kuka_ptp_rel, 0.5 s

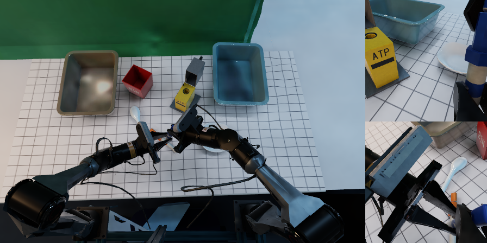R joints 28 83 -52 64 30 -66, 283 -13 192, 36 74 -58, 81 -55 -21, 15. L joints -26 95 -31 52 -51 -25, 273 8 125, 37 -87 -31, -92 -40 2, 16. Camera 73 -32 878, 33 -2 -94, -3 -100 1

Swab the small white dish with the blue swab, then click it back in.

R: PTP_REL {A1 -0.01, A2 -0.60, A3 -0.97, A4 -2.27, A5 0.81, A6 2.59}
R: GRIP(0.0)
L: PTP_REL {A1 -0.27, A2 -0.06, A3 0.34, A4 -0.88, A5 -0.25, A6 0.37}
L: GRIP(0.0)
